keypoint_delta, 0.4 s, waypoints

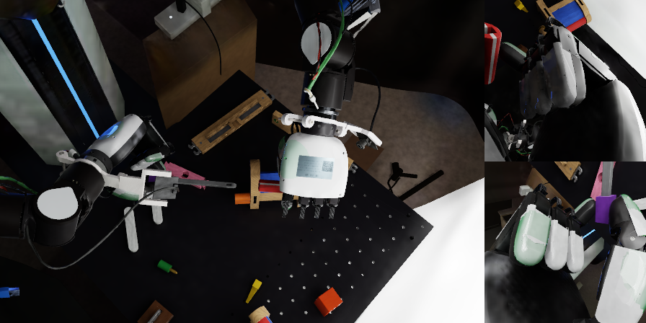R -142 803 326, 15 99 -2, -11 0 -99, 15, tips 38 92 68, 39 52 72, 24 75 5, 40 72 -8, 55 70 -20. L 72 768 296, -45 89 5, -2 4 -100, 16, tips 17 -94 80, 18 -50 80, 14 -73 18, 31 -73 7, 48 -74 -3. Camera 913, 0 91 41, 100 0 0

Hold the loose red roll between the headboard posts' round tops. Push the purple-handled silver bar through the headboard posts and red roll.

R494489503505499493511500522t500500500i500500500 L506479542497498506495501474t500500500i500500500
